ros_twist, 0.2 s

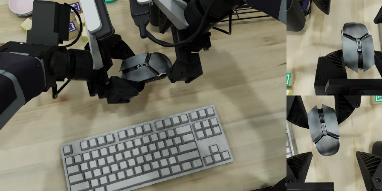R 342 -70 131, 8 41 -91, 100 -6 6, 93. L 325 -5 96, 5 -81 -59, -100 -8 3, 62. Camera 61 32 660, 34 -7 -94, -20 -98 0

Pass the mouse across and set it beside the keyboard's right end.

right_twist: {linear: {x: 0.000, y: 0.021, z: -0.040}, angular: {x: 0.00, y: -0.02, z: -0.02}}
right_gripper: {position: 0.093}
left_twist: {linear: {x: 0.000, y: -0.001, z: 0.005}, angular: {x: -0.03, y: -0.02, z: -0.02}}
left_gripper: {position: 0.021}
